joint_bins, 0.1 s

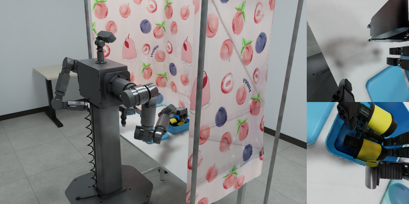R joints -85 104 -131 87 129 27 36, 530 -83 51, 0 11 -99, -99 14 2, 91, tips -59 -44 148, -88 -148 147, -65 -170 144, -6 -90 63. L joints 113 95 108 101 -45 -6 -120, 253 109 59, -18 -15 -97, 98 8 -20, 123, tips -62 50 146, -91 186 128, -72 216 121, -11 105 32. Camera -674 -1444 874, 55 76 -34, 81 -59 0

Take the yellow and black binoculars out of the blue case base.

128 129 129 127 126 126 129 187 128 128 128 128 128 128 128 128 128 128 128 128 128 128 128 128 128 128 128 245 128 128 128 128 128 128 128 128 128 128 128 128
